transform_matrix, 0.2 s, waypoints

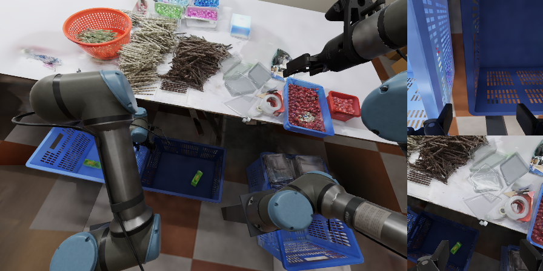R 366 -365 421, 47 2 -88, 0 -100 -2, 88. L 466 236 -266, -33 12 -94, -35 -94 1, 82. Camera 50 13 739, 42 -16 -89, -19 -98 9
right matrix: 0.881 0.004 0.473 0.366 -0.006 -1.000 0.020 -0.365 0.473 -0.021 -0.881 0.421; gripper: 0.088
left matrix: 0.875 -0.352 -0.333 0.466 -0.333 -0.936 0.116 0.236 -0.352 0.010 -0.936 -0.266; gripper: 0.082

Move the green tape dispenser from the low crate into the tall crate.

left matrix: 0.854 -0.389 -0.347 0.448 -0.369 -0.921 0.125 0.124 -0.368 0.021 -0.930 -0.316; gripper: 0.083
